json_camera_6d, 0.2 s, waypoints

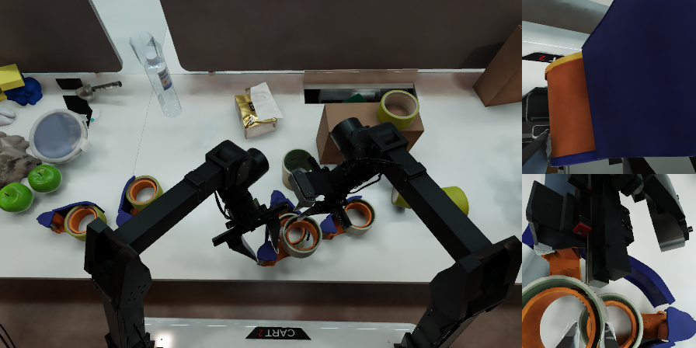R 87 79 712, -64 58 51, -35 -81 48, 16. L 9 166 704, 40 84 37, 90 -44 3, 40. Camera 852, -3 -48 -88
{"right": {"position": [0.087, 0.079, 0.712], "rotation": [-0.686, -0.129, -0.716, -0.348, -0.806, 0.478], "gripper": 0.016}, "left": {"position": [0.009, 0.166, 0.704], "rotation": [-0.188, -0.326, 0.927, 0.898, -0.439, 0.028], "gripper": 0.040}}

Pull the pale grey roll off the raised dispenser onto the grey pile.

{"right": {"position": [0.083, 0.082, 0.713], "rotation": [-0.689, -0.120, -0.714, -0.356, -0.803, 0.479], "gripper": 0.015}, "left": {"position": [0.008, 0.167, 0.698], "rotation": [-0.184, -0.306, 0.934, 0.895, -0.444, 0.031], "gripper": 0.000}}
